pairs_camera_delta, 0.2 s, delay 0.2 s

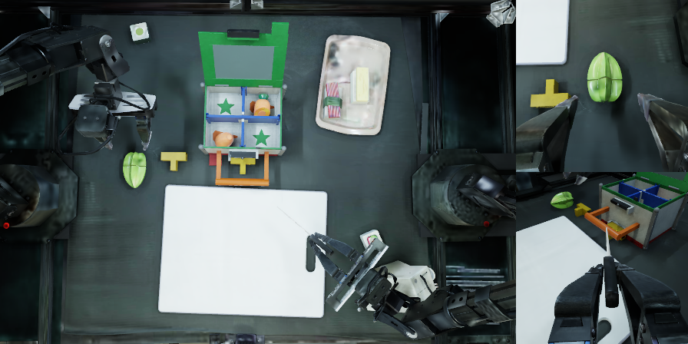R 114 133 733, -75 -61 25, 63 -77 3, 10. L -267 -56 775, -2 75 66, -100 -1 -2, 61. Camera 856, 2 -7 -100

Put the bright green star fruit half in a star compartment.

R: position x=+0 y=+0 z=+0 rotation rx=+0.0 ry=-0.1 rz=+0.0 grip=-10 | L: position x=+0 y=+6 z=+27 rotation rx=-0.2 ry=+0.0 rz=+0.0 grip=+1
